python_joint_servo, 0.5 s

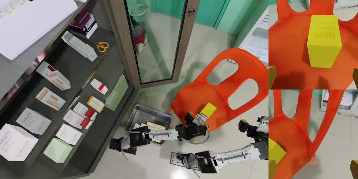R joints -65 90 96 -61 -47 -49, 267 -509 309, 83 -4 -55, -2 -100 4, 94. L joints -71 117 89 -11 -35 -24, 275 -254 157, 76 -41 -51, -48 -88 -1, 93. Camera -34 -8 1257, 36 19 -91, 22 -97 -11
right.servo_j([-1.133, 1.577, 1.672, -1.058, -0.826, -0.857])
right.gripper.move(0.094)
left.servo_j([-1.231, 2.037, 1.555, -0.195, -0.604, -0.418])
left.gripper.move(0.093)

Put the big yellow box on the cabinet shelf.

left.servo_j([-1.238, 2.056, 1.569, -0.179, -0.566, -0.390])
left.gripper.move(0.094)
